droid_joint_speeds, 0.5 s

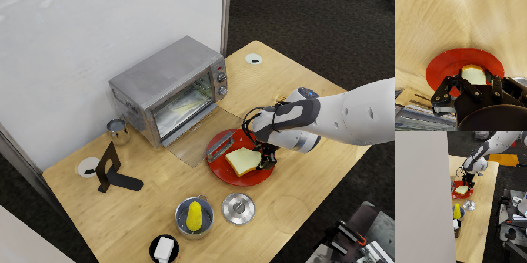R joints 26 20 -33 -133 53 150 -102, 534 -53 23, 17 21 -96, -78 63 0, 71. Camera 262 486 902, 46 -42 -78, -67 -74 0

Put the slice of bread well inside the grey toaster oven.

[0.10, -0.24, -0.13, -0.15, -0.25, 0.00, 0.15, 0.66]
